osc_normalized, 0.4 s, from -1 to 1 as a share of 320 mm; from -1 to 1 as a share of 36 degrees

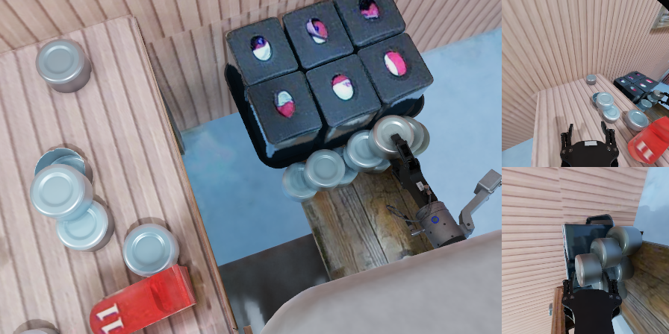R 298 -291 -154, 95 3 -32, -32 -2 -95, 69. L 262 435 185, 77 -28 -57, -36 -93 -3, 70. Camera 128 73 862, 22 -8 -97, -32 -95 0

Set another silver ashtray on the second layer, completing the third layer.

[-0.020, -0.002, 0.015, 0.000, 0.000, 0.000, -0.99, 0.000, 0.000, 0.000, 0.000, 0.000, 0.000, -1.00]
